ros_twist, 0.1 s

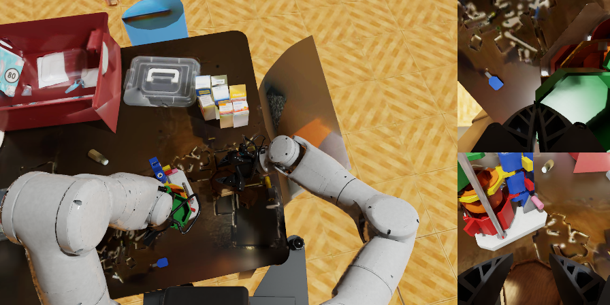R 447 1 106, 2 76 -65, 100 -6 -4, 43. L 274 155 149, 1 0 -100, 92 -39 1, 3. Camera 69 -40 1194, 38 2 -92, 1 -100 -1

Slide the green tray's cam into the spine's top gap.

right_twist: {linear: {x: 0.000, y: 0.000, z: 0.000}, angular: {x: 0.00, y: 0.00, z: 0.00}}
right_gripper: {position: 0.043}
left_twist: {linear: {x: 0.013, y: 0.002, z: 0.000}, angular: {x: 0.00, y: 0.00, z: 0.00}}
left_gripper: {position: 0.000}
